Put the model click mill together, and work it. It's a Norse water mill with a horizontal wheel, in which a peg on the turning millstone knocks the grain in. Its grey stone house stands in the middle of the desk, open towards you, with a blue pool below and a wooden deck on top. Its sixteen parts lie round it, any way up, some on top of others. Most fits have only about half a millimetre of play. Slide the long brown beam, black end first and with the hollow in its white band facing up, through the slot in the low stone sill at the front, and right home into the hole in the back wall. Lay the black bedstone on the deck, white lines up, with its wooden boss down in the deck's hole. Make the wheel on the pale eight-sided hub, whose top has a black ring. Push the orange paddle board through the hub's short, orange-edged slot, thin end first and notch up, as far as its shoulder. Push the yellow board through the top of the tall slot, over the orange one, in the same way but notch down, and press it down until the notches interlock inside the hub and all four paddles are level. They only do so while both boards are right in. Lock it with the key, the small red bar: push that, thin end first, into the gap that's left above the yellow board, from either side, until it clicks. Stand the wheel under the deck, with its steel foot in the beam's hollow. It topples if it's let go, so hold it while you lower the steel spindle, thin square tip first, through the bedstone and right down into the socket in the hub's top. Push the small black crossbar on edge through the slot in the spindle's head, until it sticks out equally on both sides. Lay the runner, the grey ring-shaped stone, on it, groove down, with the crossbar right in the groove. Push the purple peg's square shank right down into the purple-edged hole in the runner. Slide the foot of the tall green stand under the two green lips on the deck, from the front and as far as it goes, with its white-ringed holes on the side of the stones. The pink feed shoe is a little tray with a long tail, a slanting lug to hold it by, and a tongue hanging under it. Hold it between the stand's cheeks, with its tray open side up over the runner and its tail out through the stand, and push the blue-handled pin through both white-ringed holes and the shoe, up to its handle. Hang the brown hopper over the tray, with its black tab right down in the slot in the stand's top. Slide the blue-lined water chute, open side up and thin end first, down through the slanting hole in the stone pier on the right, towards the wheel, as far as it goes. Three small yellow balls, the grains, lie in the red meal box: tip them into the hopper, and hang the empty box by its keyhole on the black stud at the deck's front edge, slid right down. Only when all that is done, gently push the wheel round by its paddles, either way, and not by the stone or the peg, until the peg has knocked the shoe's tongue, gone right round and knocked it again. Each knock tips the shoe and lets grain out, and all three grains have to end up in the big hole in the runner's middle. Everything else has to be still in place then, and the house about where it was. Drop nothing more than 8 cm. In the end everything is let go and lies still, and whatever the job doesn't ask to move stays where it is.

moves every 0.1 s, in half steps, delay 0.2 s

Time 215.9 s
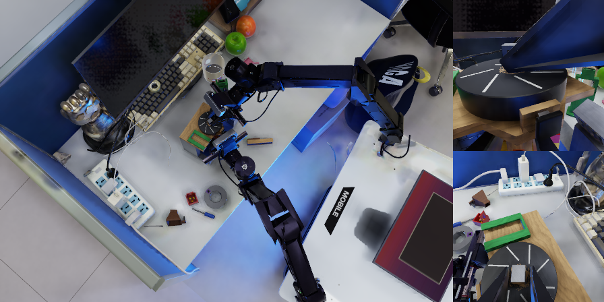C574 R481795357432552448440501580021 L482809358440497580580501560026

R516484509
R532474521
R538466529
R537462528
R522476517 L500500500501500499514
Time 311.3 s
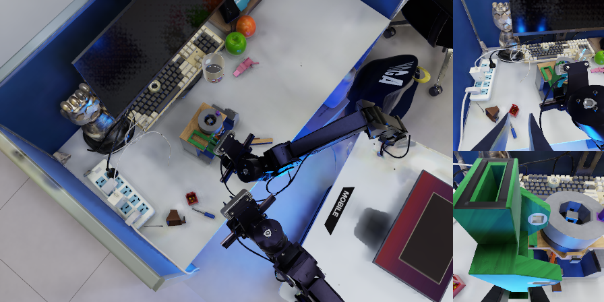C574 R487795335426550545552501585016 L496750289439546565572499569019

R501496499
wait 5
R497498503500500497490
R495498506501498496490
R493502507
R492510506
R492512500
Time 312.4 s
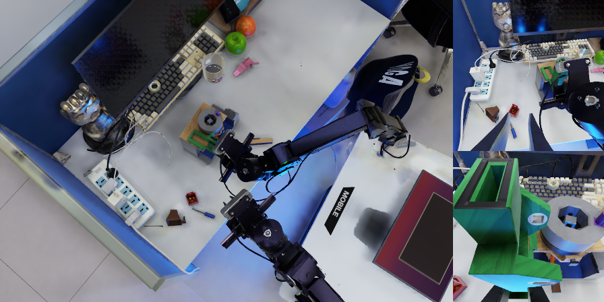C574 R486793336426549545553500585016 L496750289439546565572499569019

R489512503
R486512504
R483512501
R489514501
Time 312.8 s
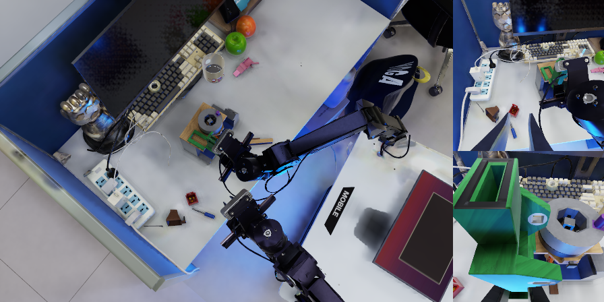C574 R486793336426549546552499585016 L496750289439546565572499569019

R496514499
R499516501
R500516497
R498516496
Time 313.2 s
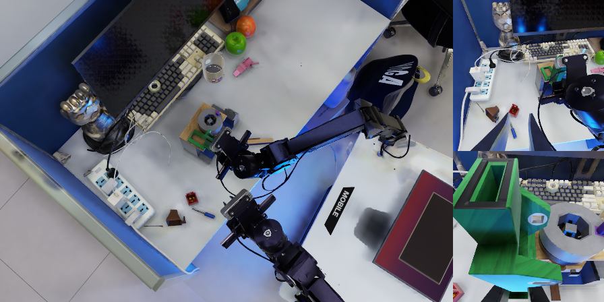C574 R484792337426549546553500585016 L496750289439546565572499569019

R498514496
R500514497
R500512497
R500512497
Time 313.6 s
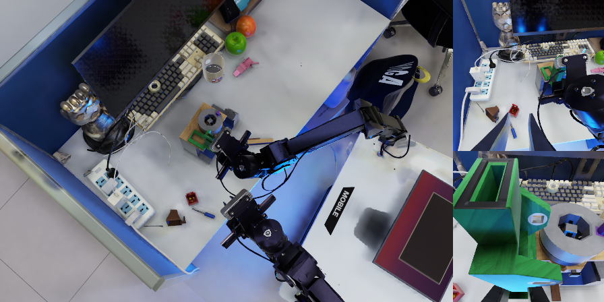C574 R484793337426549546553500585016 L496750289439546565572499569019

R501510499
R501510499
R501510499
R501510499
R501508499
R501508499
R501508499
R501508499
R501508499
R501508499
R501508499
R507506493
R511506488499500499490
R514506488
R518504486
R522502482499498499490
R520504483
R512502487
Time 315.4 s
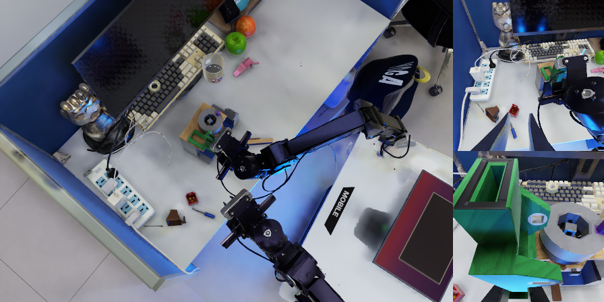C574 R485793337425548546553501585016 L496750289439546565572499569019

R511502488
R511502488
R509502490
R509502490
R507502493
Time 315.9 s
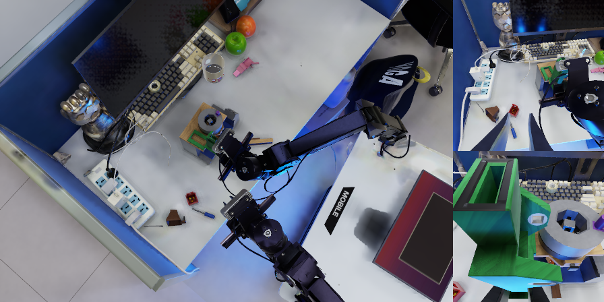C574 R486793336425547546553501585016 L496750289439546565572499569019

R500490500
R492462509501508514490
R491462510501508514490
R496472507499506510490
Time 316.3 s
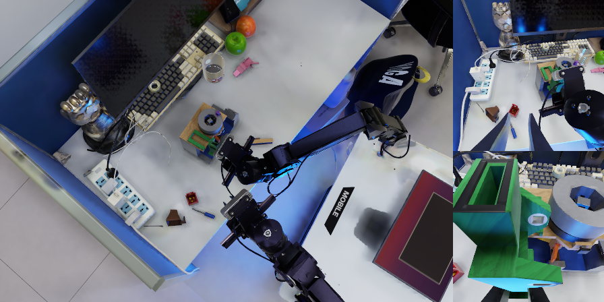C574 R488798334427554543550498587016 L496750289439546565572499569019

R497480503500502506490
R497488503
R499496501
hold
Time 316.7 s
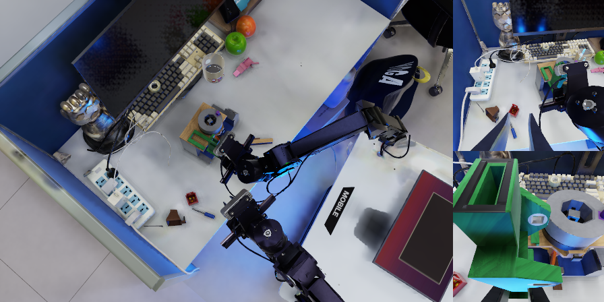C574 R487795335426550545552501585016 L496750289439546565572499569019

hold
R499500504499500499490
R499500507498502496490
R500502506
R503510500
R503514497
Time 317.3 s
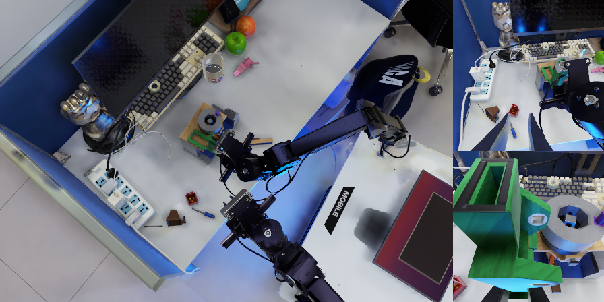C574 R487793336426550545553501585016 L496750289439546565572499569019

R501512499
R501512499
R500512497
R500510497
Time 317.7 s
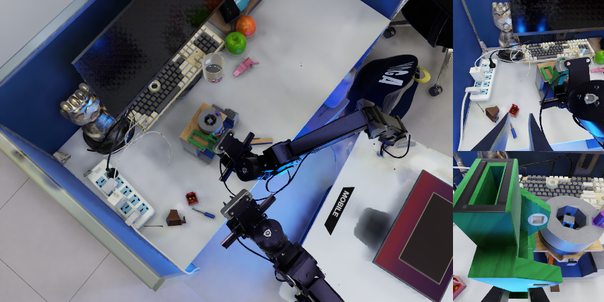C574 R487793336427550546553501585016 L496750289439546565572499569019

R500506497
hold
hold
hold
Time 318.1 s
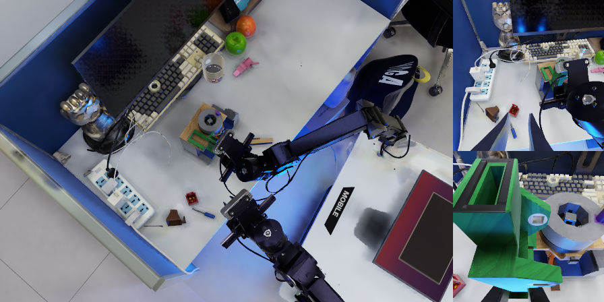C574 R487794336427551545553500585016 L496750289439546565572499569019

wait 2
R497500500
R494502500500498500490
R493502502
R492500503
R490498505
R490498505
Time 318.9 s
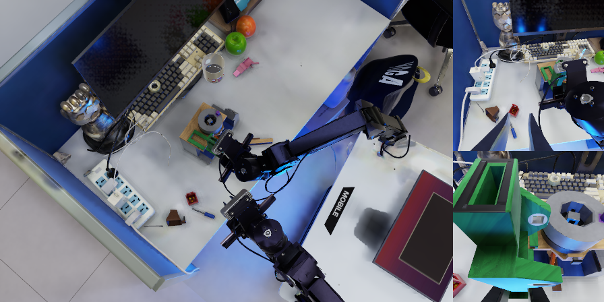C574 R486795336427552544552501585016 L496750289439546565572499569019

R490498508
R492500506
R493498505
R496500502
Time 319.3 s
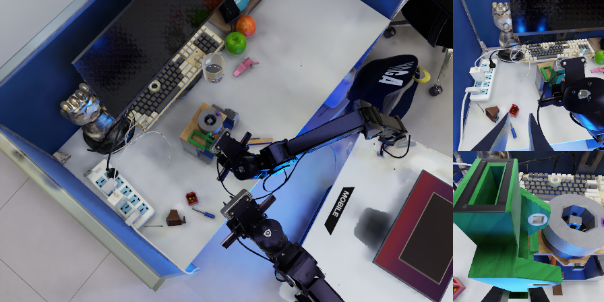C574 R485795336427552544552501585016 L496750289439546565572499569019

hold
hold
R494500503
R492500503
R489500506
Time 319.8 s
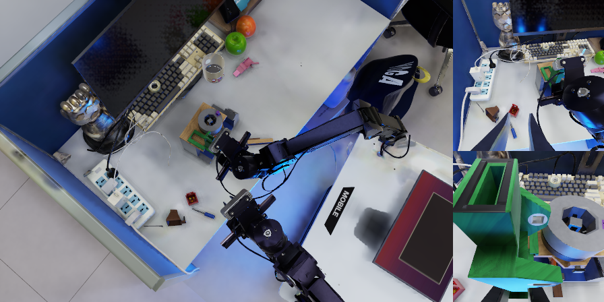C574 R484795337427552544552501585016 L496750289439546565572499569019

R488500508
R486500509
R488500508
R493502505
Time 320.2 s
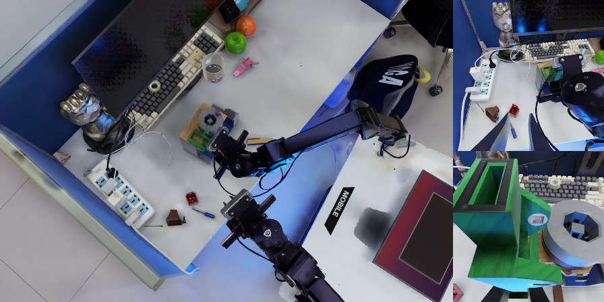C574 R482795338427551545552501585016 L496750289439546565572499569019

R497502500
hold
hold
R500500500501498499514
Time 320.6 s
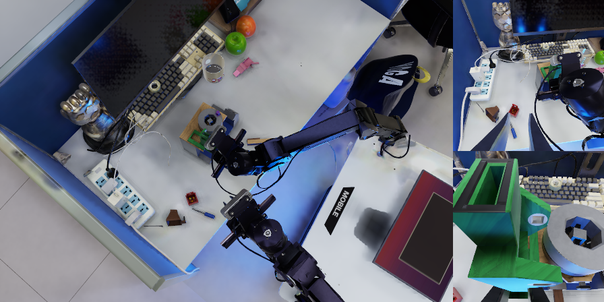C574 R481795339427551545552501585016 L496750289439546565572499569019

R500500500501498499510
R500500500500500500506
hold
hold
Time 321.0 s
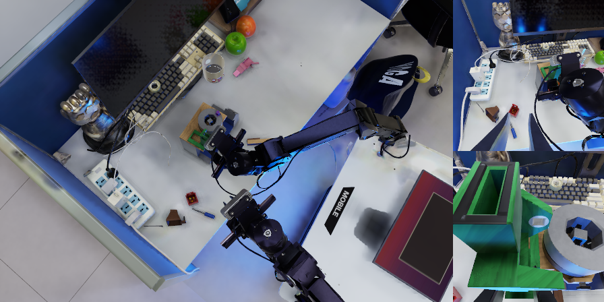C574 R481795339427551544552500586025 L496750289439546565572499569019

hold
R514490491
R529480480
R538472475
R539468478
R524486492506498514487
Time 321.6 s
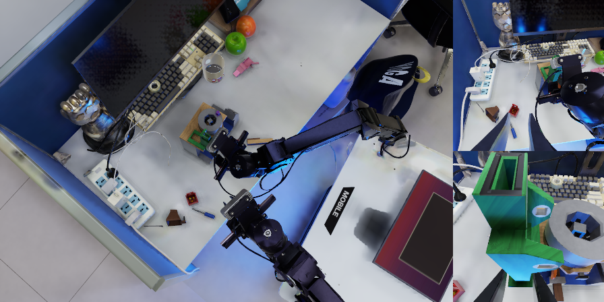C574 R484794336426552544551500586025 L496750289439546565572499569019

R511502502513492525487
R499500504516490533486
R493488505515490538492
R493484505516490539493
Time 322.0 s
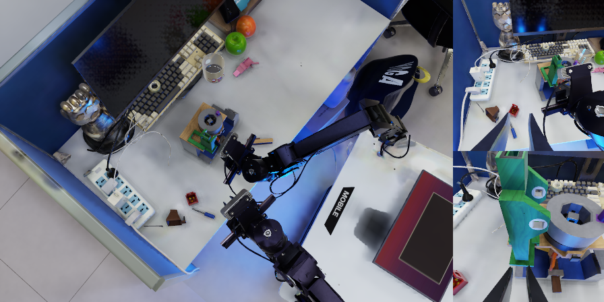C574 R488794334421544543548500588010 L496750289439546565572499569019

R494488503515488538500
R494490503515488538500
R494496500516486536500
R493500499516486533500
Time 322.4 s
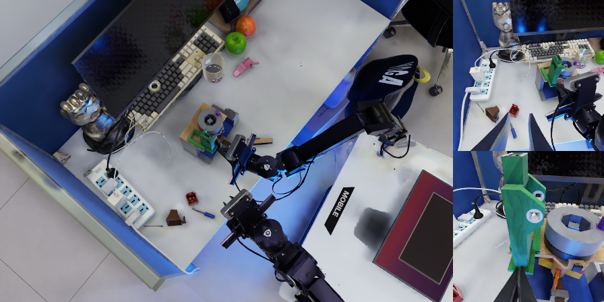C574 R487794335411521540541502591000 L496750289439546565572499569019

R490500502514486532500
R488496508508492521500
R485492511505496510500
R482490508
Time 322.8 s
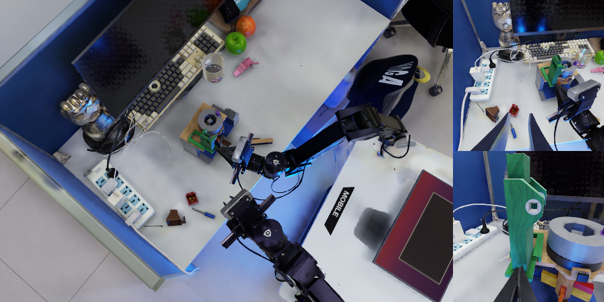C574 R486796337406500534534500594000 L496750289439546565572499569019

R482496508
R482502508
R483504506500498500500
R483506506
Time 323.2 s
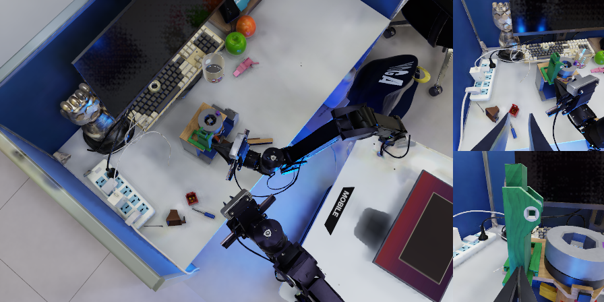C574 R483794339406497534534501594000 L496750289439546565572499569019

R483506506
R485504505
R487504505
R489504506
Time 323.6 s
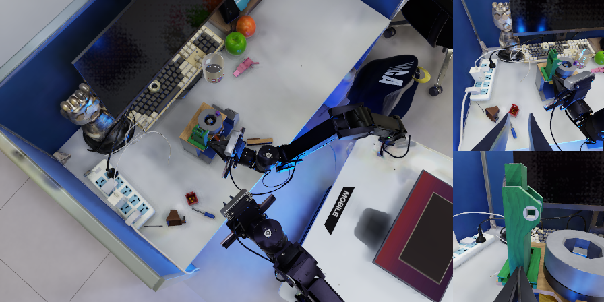C574 R479794341406496534534501594000 L496750289439546565572499569019

R491504510499500499500
R493504507
R496504502
R497504503
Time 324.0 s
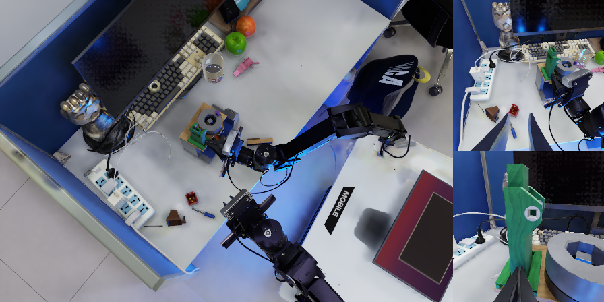C574 R478794341406496534534501594000 L496750289439546565572499569019

R500504497
R502504491
R505502486500496500500
R505502488
R504502493
R504498493
R503498494
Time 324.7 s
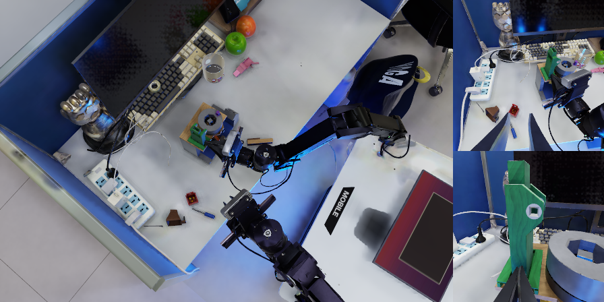C574 R478795341406497533533501594000 L496750289439546565572499569019

R503498494
R503498494
R503498494
R503498494
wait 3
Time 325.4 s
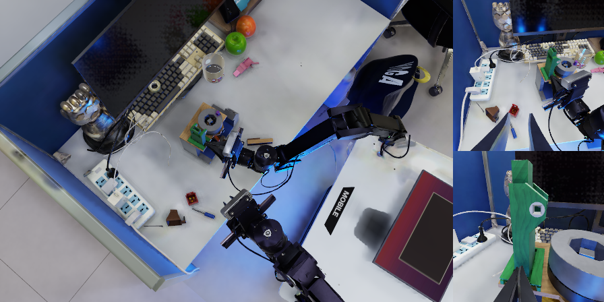C574 R478795340406497533533501594000 L496750289439546565572499569019

hold
R525500493
R547500486501500499500
R558500504501500496514 L500518500
R560504533500500494507 L500536500
R552508544500500494500 L499540499
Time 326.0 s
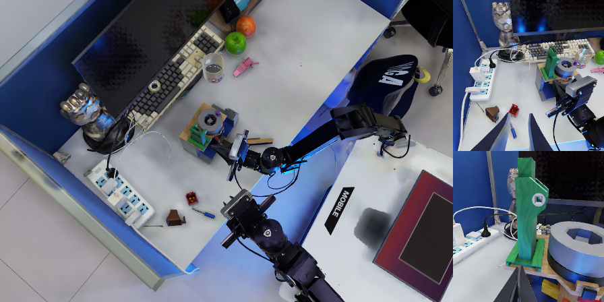C574 R484796338405498531531500595002 L496751289439546565572499569019

R546512547500498492500 L497536500
R546512550501498487505 L499536501
R545514549501496487505 L499536501
R545520552502496483509 L499518501
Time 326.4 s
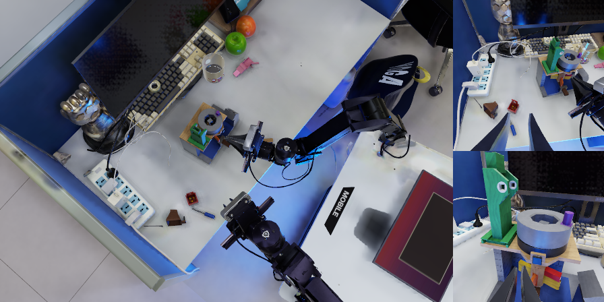C574 R495798346405504531531497595006 L496759289439547564572499569019

R546522553502496480507
R545520552502496480500 L500496503
R545522552502494480509
R545526554502494477508
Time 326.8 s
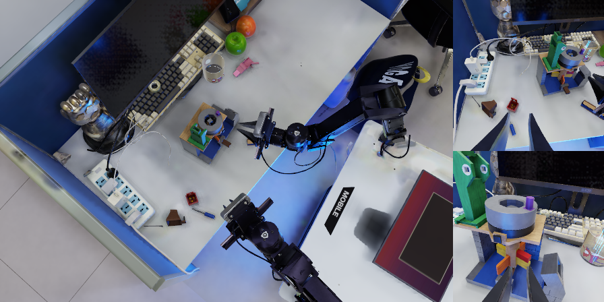C574 R505800357405513529528493596015 L496762289439546564572499570019

R541524553505494477500
R539526555505494477500
R538528559503494476500
R537526558503494476500
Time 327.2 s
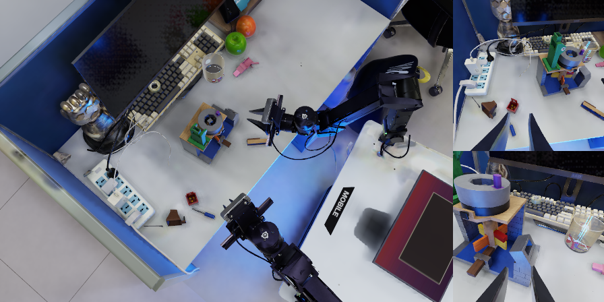C574 R513803367406524525523490597022 L496762289439546564572499569019

R534528558503492476500
R531530561504492474500
R530528559503494476500
R524526560503492476500
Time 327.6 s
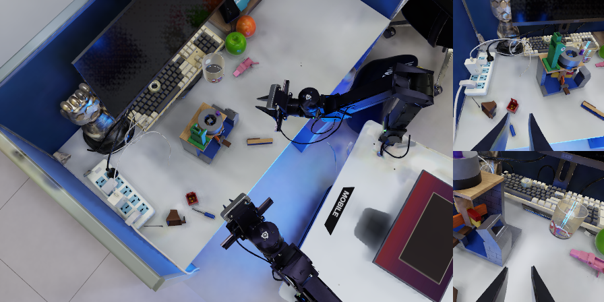C574 R520806380410536523519485597022 L496762289439546565572498569019

R520526564503492476500
R520526564502492477500
R517528564502492477500
R516532566502492477500
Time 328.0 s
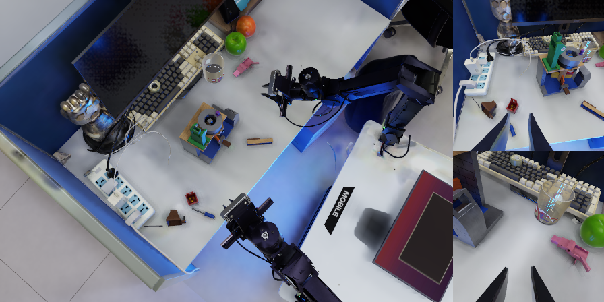C574 R524809393415547521514482597022 L496762289439546565572498569019

R513530563502494477500
R510530563500494479500
R510528563502494480500
R511528556501494482500
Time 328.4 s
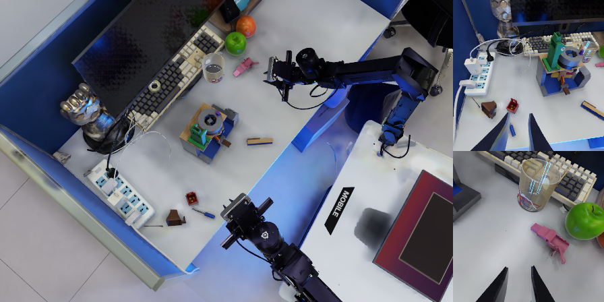C574 R527813406420557519509479597022 L496762289439546565572498569019

R507522536499494486500
R503522527498494490500
R500524524498496493500
R500522524498498493500
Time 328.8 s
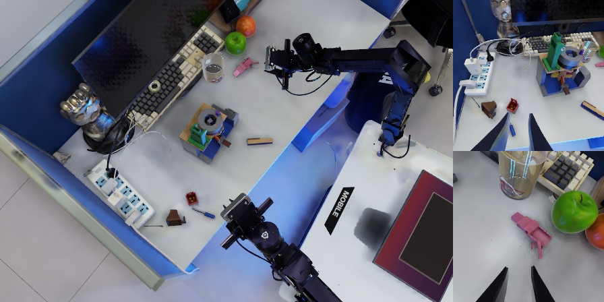C574 R528816416425563518505477597022 L496762289439546565572498569019

R498518520498498493500
R499516516500498494500
R501516514
R501514514
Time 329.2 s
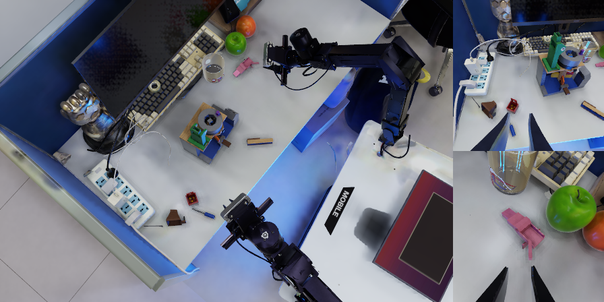C574 R527818421427565518503477597022 L496762289439546565572498569019

R499514513497498494500
R501514511497498494500
R502512507
R503510503
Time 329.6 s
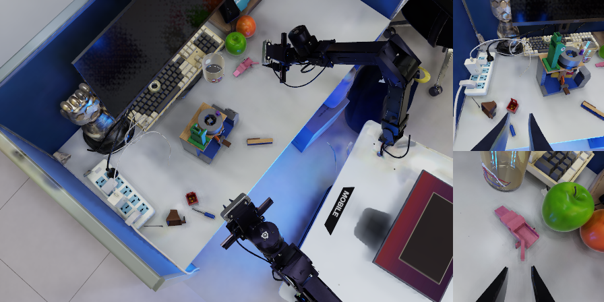C574 R527820424427566518503477597022 L496762289439546565572498569019

R503508500
R503508500
R501508499
R501508499
R501506499
